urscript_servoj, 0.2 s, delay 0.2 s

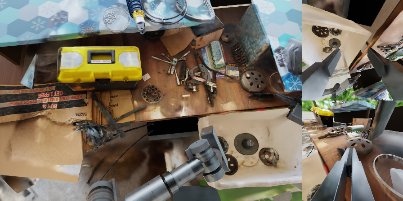R joints -14 58 19 -64 124 31 -52, 746 -163 66, 58 78 -26, 80 -60 1, 0. L joints -35 65 19 -90 71 -59 6, 536 146 71, 41 -32 -86, 87 41 27, 49. Camera 445 404 851, 31 3 -95, 4 -100 -2
servoj([-0.2405, 1.0092, 0.3359, -1.1193, 2.1579, 0.5432, -0.9002]) # right
rq_move(255) # right
servoj([-0.6192, 1.1423, 0.3392, -1.5633, 1.2308, -1.0254, 0.1099]) # left
rq_move(98) # left

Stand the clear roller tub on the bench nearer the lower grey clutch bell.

servoj([-0.5878, 0.8953, 0.3434, -1.5147, 1.2199, -1.0224, 0.1502]) # left
rq_move(114) # left
